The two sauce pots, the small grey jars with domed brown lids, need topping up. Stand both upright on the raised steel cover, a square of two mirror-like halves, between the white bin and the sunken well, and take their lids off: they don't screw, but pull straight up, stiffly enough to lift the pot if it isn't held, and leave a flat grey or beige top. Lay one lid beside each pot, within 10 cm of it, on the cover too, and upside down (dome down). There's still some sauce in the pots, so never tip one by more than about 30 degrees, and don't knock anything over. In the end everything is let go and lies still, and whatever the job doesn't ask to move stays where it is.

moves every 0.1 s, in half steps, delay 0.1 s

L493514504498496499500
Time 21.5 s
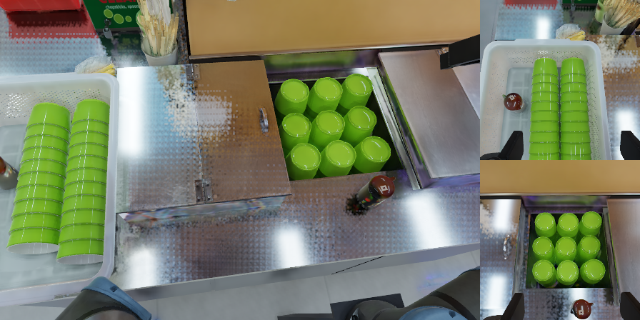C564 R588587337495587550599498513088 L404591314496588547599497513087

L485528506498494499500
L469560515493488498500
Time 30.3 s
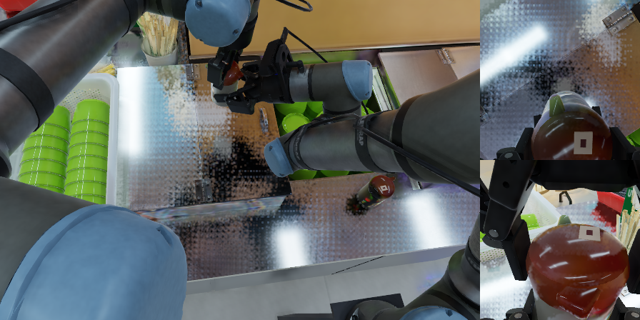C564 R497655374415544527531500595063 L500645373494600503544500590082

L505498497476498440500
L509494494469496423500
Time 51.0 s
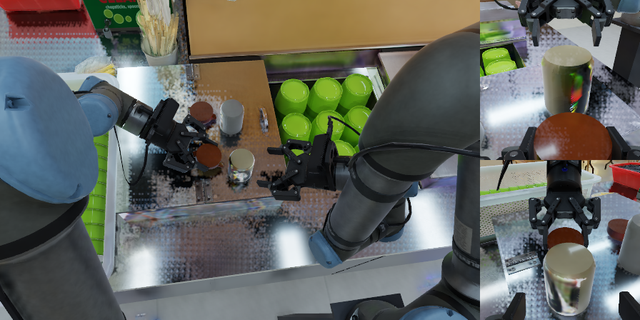C564 R523675332414544527531500595086 L495686341586544473470500405065

hold
hold
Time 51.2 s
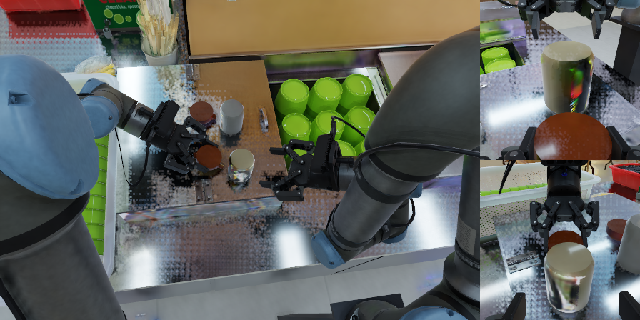C564 R523675332414544527530500595086 L495687341586543472470499405065

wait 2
L500508500
L500514500
L500512500
L500506500
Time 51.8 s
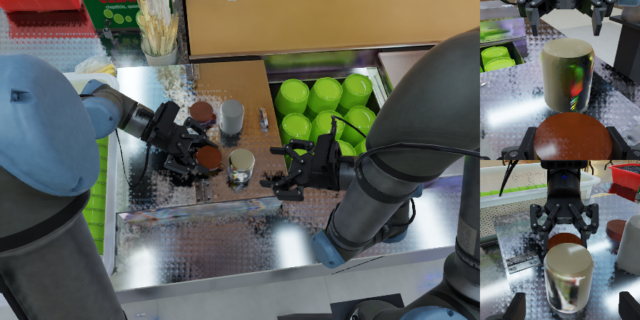C564 R523675332414544527530500595086 L495688341586543473470500405065

L499502498500500500517
L499502498500500500517
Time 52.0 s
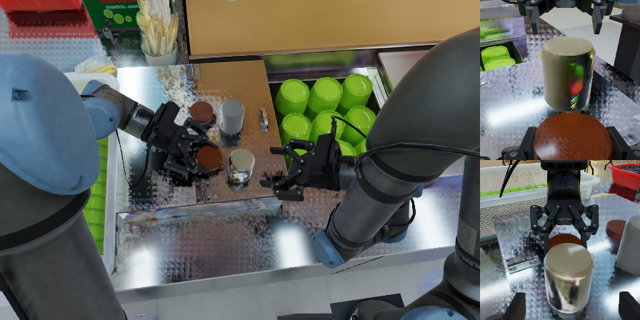C564 R523675332414544527530500595086 L495688341586543473470500405065

L501502498500500500517
L502502499500500500513
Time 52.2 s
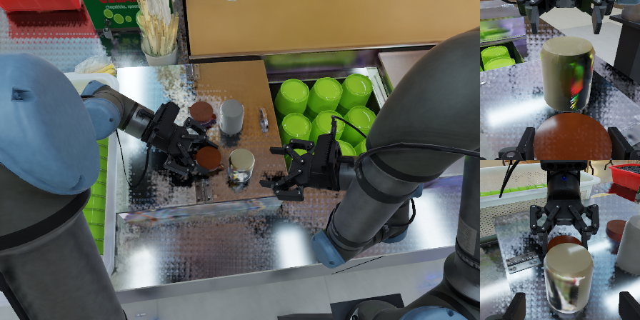C564 R523675332414544527530500595086 L495688341586543473470500405080

L496488501
L490472503
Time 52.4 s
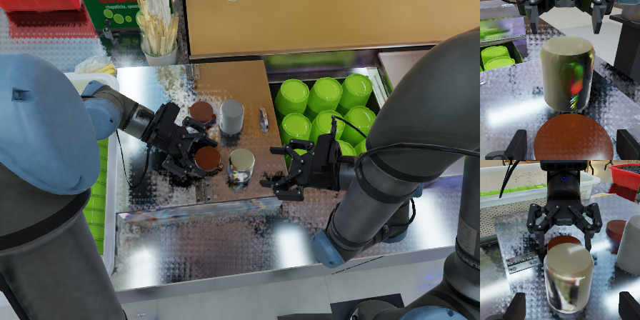C564 R523675332414544527530500595086 L495688341586543472470500405081

L479440508
L472420512
